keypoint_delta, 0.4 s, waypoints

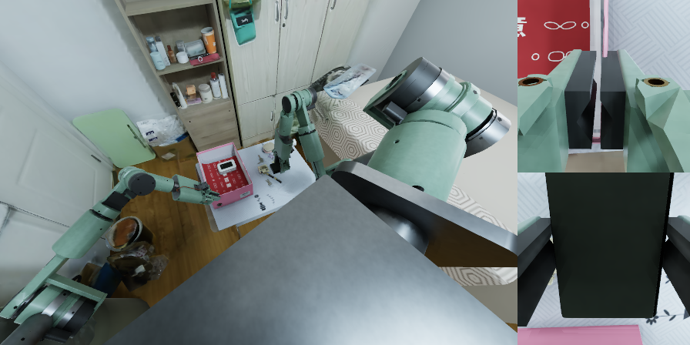R 96 672 501, 0 100 0, 36 0 -93, 50. L -187 684 345, 53 82 22, 39 0 -92, 3. Base. Head -38 55. Camera 787, 0 82 57, 100 0 0

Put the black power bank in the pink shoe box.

R369476480502500495500499504 L500500500498500504502500496 E500500
